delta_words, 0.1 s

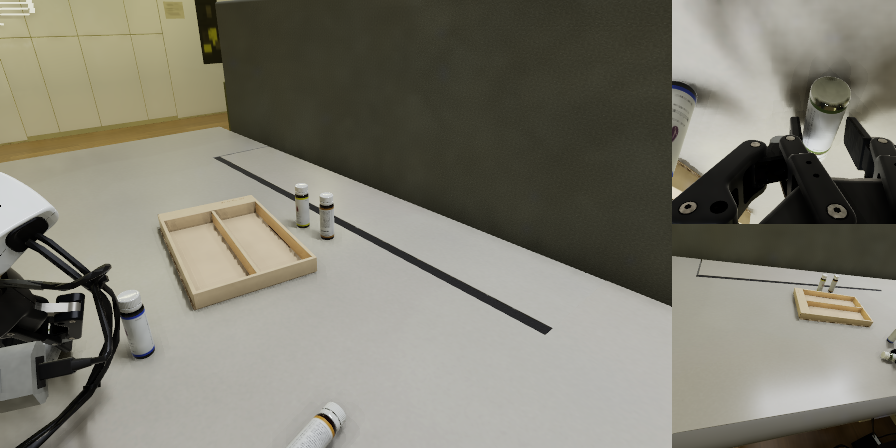R -323 313 345, -14 84 53, -97 0 -25, 38. Camera 334, -1 44 90, 100 1 0

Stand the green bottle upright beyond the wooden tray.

R up 19 tipnear 2 open 12
